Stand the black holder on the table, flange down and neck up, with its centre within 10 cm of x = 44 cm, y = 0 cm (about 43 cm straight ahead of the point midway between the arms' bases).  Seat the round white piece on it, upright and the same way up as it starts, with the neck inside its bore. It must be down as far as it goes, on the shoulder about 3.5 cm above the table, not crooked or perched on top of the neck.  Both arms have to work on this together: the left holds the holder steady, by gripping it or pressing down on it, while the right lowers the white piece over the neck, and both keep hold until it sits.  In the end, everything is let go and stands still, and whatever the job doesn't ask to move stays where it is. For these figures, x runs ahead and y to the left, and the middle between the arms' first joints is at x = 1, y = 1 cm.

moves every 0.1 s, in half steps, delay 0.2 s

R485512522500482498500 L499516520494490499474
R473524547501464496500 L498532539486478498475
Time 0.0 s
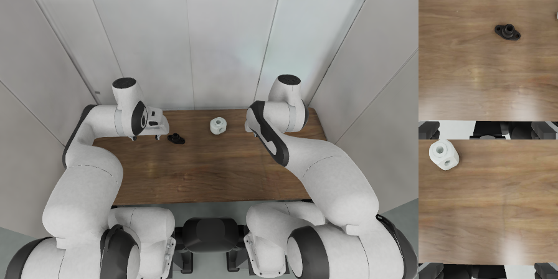C556 R562687380498600499600502505079e568617263 L437686374500600499600500505079e442617257

R453542580499446496500 L498554569477468495491
R447548593500436498500 L500560583473462494510
R446550597500434500500 L499560585473460492500
R447548595500432502500 L498558583474460490500
R447550593498432502500 L500560579476460487500
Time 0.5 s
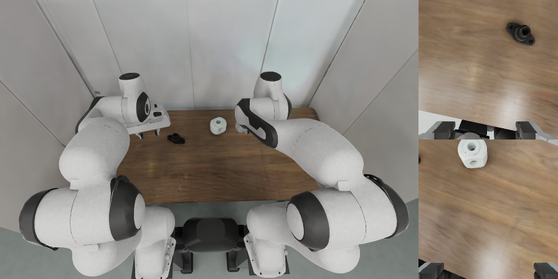C556 R552696395501600500588500547078e569612281 L437698387506598483595500531052e442611281

R447550595498432500500 L500562579476460487500
R447554593500432500500 L500566579476462485500
R447554591500432500500 L500564579477462481500
R448558589500432502500 L499568575479460479500
R447560591498434502500 L499568573481460479500
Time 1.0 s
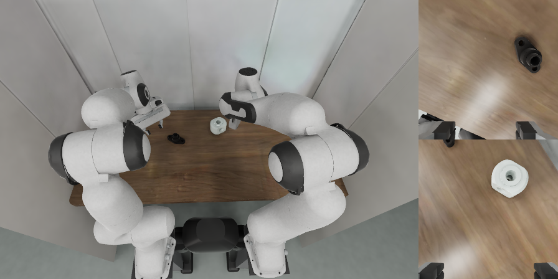C556 R537709419501600500541500591078e563612312 L437715407527591467577500564052e438614317

R448566589500432502500 L500572571483460478500
R450570584500432500500 L502576570484460476500
R458574573500438500500 L501576559487462478500
R465574564498442500500 L499574549489464477500
R478562542500454500500 L502558530493472483500
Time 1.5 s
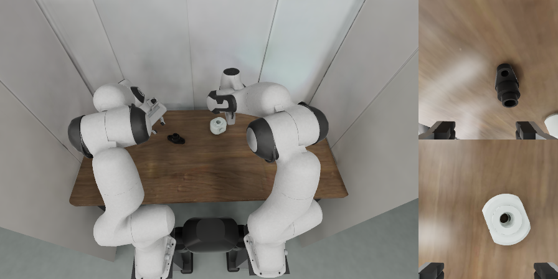C556 R523729442500600500473500596078e554622338 L436737425558575470545500589052e431629343

R487552524500466500500 L503548518496480486500
R497524507500482500500 L503522508499492494500
R501506504 L503504504
R500496502 L501496504
hold
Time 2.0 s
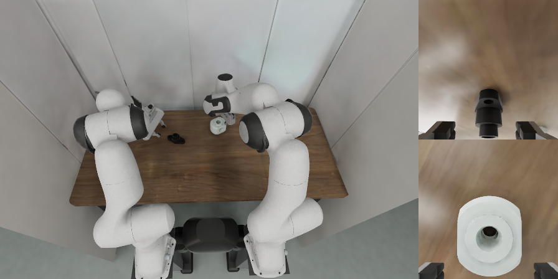C556 R520740448500600499449501586078e552630349 L437747429570568477531500595052e427637351

hold
hold
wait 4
R487504492 L514516498
R475508483500502500500 L526532496
R471518484 L533544493
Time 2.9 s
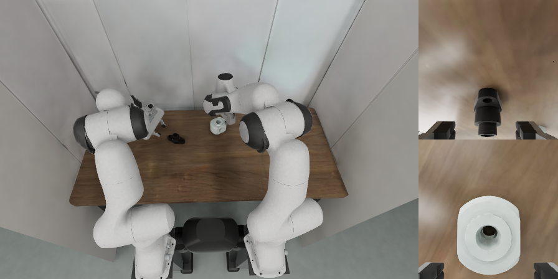C556 R519740447500600499449501586078e551630349 L437747429569568477531500595052e427638351

R482522489 L527538492
R493520497502502500500 L514522496
R498522500 L510514497
R498522502 L512512498
R498522500 L512514496
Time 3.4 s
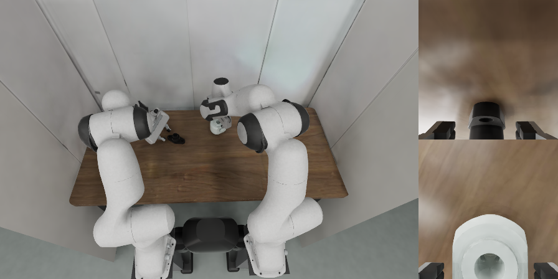C556 R515744444500600500450500587078e550631350 L443755428569568477531501595052e428640353

R500516502 L508510499
R500512502 L506508497
R500512502 L506508499
R500516502 L508510497
R500516502 L508510499
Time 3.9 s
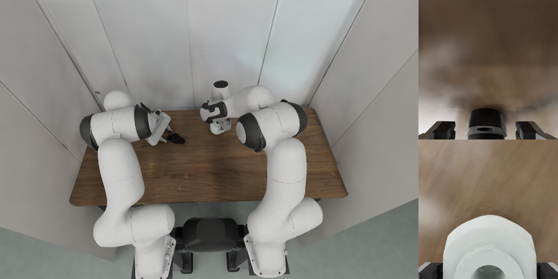C556 R515748444500600499450500587078e550633351 L445758427569568477531501595052e429640354

R500510502 L506508499
R500506502500500500460 L502504500500500500460
R500500502500500500460 L500502500500500500460
R500500502500500500460 L500500500502500500463
R500500502500500500460 L500500500502500500467
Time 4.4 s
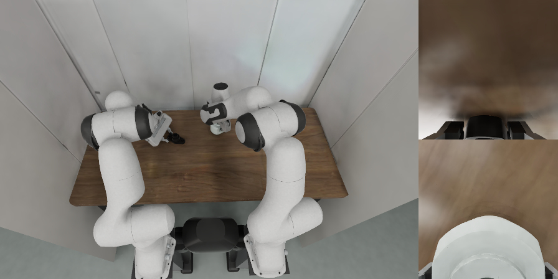C556 R515751444500600499450500587070e549634352 L446759427569568477531501595036e429641354

R500500502500500500460 L500500500500500500467
L500500500500498500467
hold
hold
hold
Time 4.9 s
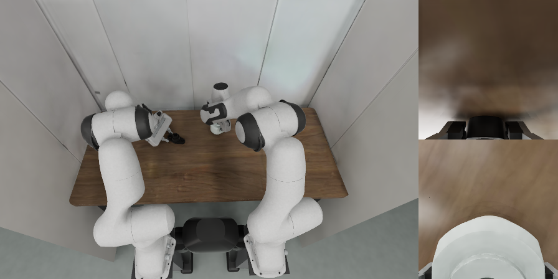C556 R515751444500600499450500587071e550633351 L446759427569568477531501595034e430640353

hold
R505480493500504500490 L517478491
R508460485498510502490 L536458485
R520444459497518505490 L576452468
R531446437497524507490 L599464457
R539462421497526509490 L614488449
R537470420499526510490 L610492451
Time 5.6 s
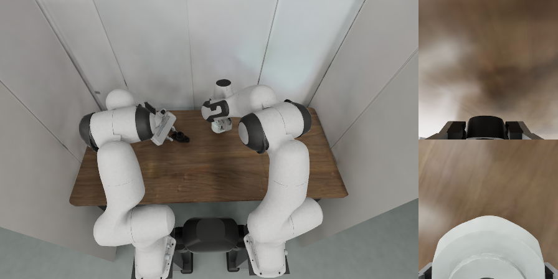C556 R519742438497600497461501592071e552627344 L460751422570568477531500595034e434634348

R534476418499526508490 L606498454
R534478416499526508490 L606504454
R530482415499526508490 L599518457
R528484415501526510490 L591524462
R516490417501526508490 L561532475
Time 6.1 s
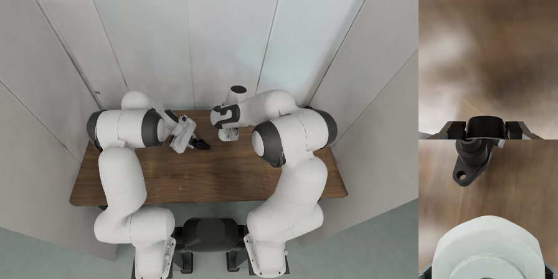C556 R528735418489599497485501599071e558616327 L488752409569568477531500595034e443628343

R504490420501524508490 L538538486
R484494448501518506490 L512532496
R469496470501512504490 L504522501
R476500491500506502490 L501506504
R493502497 L500506502
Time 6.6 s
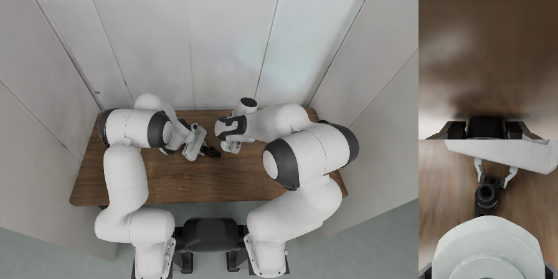C556 R529733402483599500502501600071e561611313 L497759405569568477531501595034e447630345

R506502501 L500506502
L500506502
L500506502
L500506502
L500506502
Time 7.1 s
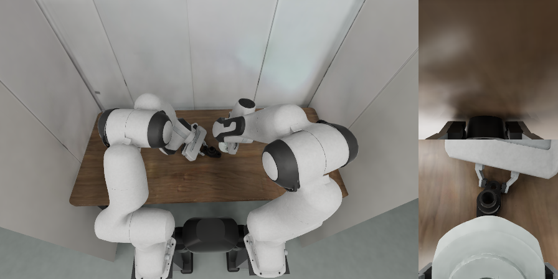C556 R527733402483599500504501600071e560611313 L497759405569568477531500595034e447631346

L500506502
R469504498 L500506502
R439510499 L500506502
R431512500 L500506502
R444516504 L500506502
R461514508 L500506502
R464510505 L500506502
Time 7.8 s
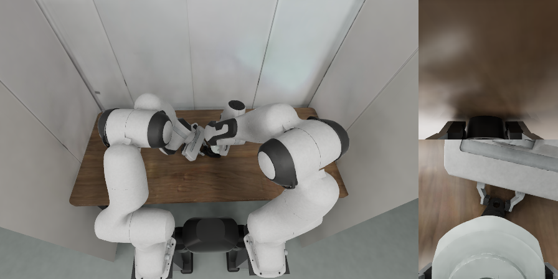C556 R515736401482598500504500600071e557613316 L497759405569568477531500595034e447631346

R472510502 L500506502
R480510503 L500506502
R482510503 L500506502
R480510503 L500506502
R488506502501500490490 L500506502
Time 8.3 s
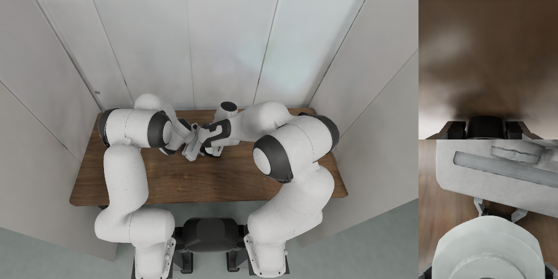C556 R508738402482598500504500600071e555614320 L497759405569568477531500595034e447631346

R490504501499500482490 L502506502
R490506501499502478490 L502506502
R492508501499502480490 L502506502
R496512501500500486490 L502506502
R500514502501500490490 L502506502
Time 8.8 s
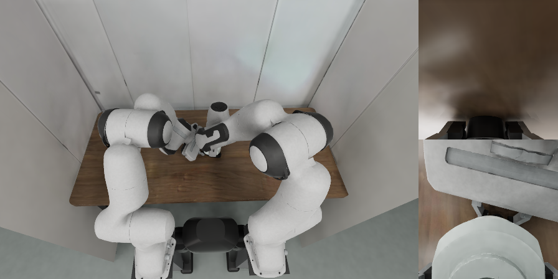C556 R505741402495600500504500600071e553615323 L497759405569568477531500595034e447631346

R502514502499500494490 L502506502
R500508502 L502506502
R502508502 L502506502
R502508502 L502506502
R502508502 L502504502
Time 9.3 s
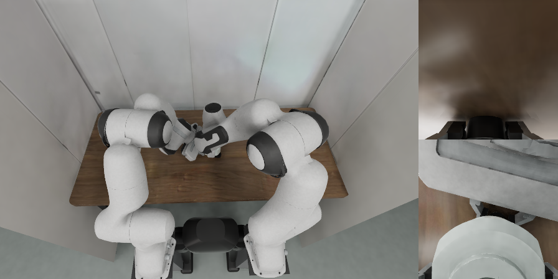C556 R505742402500600500504500600071e552616325 L497759405569568477531500595034e447631346

R502508502 L502504502
R502508502 L502504502
R502508502 L502504502
R502508502 L502504502
R502504500500500500514 L500502500500500500522
R500500500500500500508 L500500500500500500522
R500478500500500500508 L486486504500500500522
R500454500500500500505 L473474508500500500505
R512418498 L450444516
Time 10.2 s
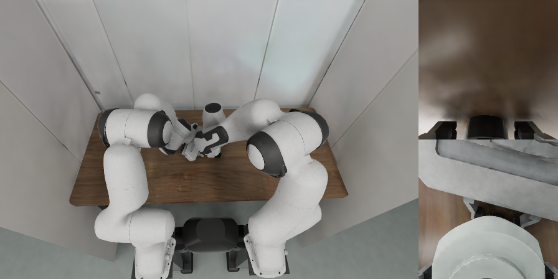C556 R505741402499600500504500600076e553615322 L497759405569568477531500595055e446629344

R522404497 L434428518
R558414495 L426416521
R584430494 L428418519
R562468495 L461452510
R518490495 L490486501
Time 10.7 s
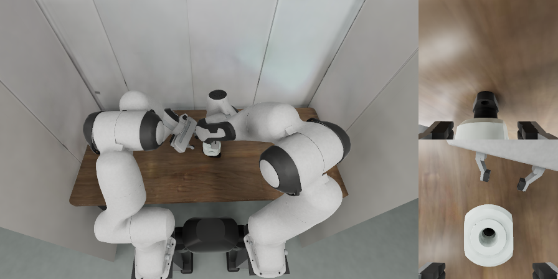C556 R512722402499600500504500600076e558611311 L482744410570568478530500595055e442625338

R488508498 L509508495
R498504502 L504502499
R507498503 L496494501
L498496500
hold
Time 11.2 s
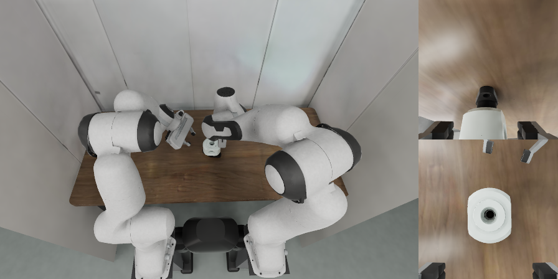C556 R517719402499600500504500600076e560610307 L479740411569568477531500595055e441623336

hold
hold
hold
hold
hold
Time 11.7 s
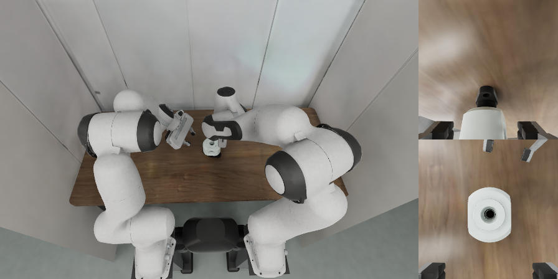C556 R517719401499600500504500600076e560610307 L479740411570568477531500595055e441623336

hold
hold
hold
hold
hold
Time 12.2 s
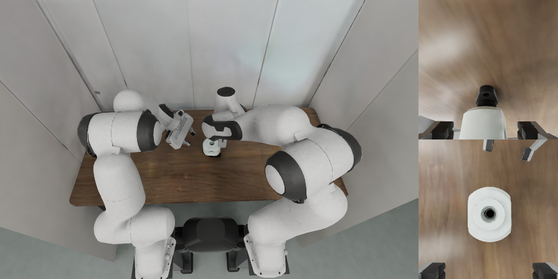C556 R517719401499600500504500600076e560610306 L479740411570568477531500595055e441623336

hold
hold
hold
hold
hold
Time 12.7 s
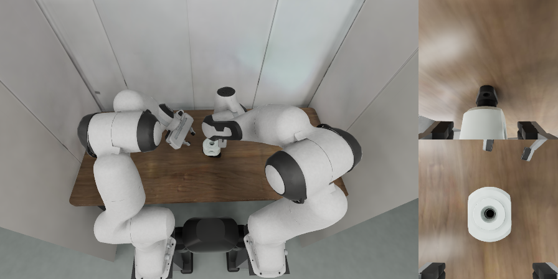C556 R517719401499600500504500600076e560610306 L479740411570568477531500595055e441623336

done
